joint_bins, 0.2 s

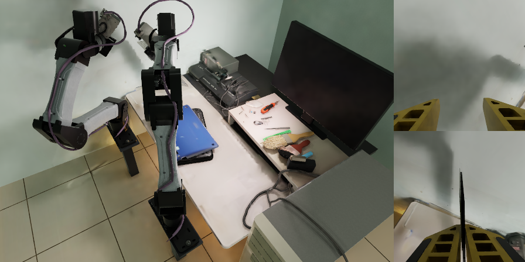R joints 61 114 107 -25 -24 -44, 220 298 267, 2 88 -48, 88 21 43, 3. L joints 41 20 60 -58 -23 33, 64 369 337, 41 86 -29, 60 -50 -63, 44. Camera -123 -568 787, 36 58 -73, 84 -53 -1

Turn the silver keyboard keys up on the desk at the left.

136 140 135 118 139 80 0 128 128 128 128 128 128 118
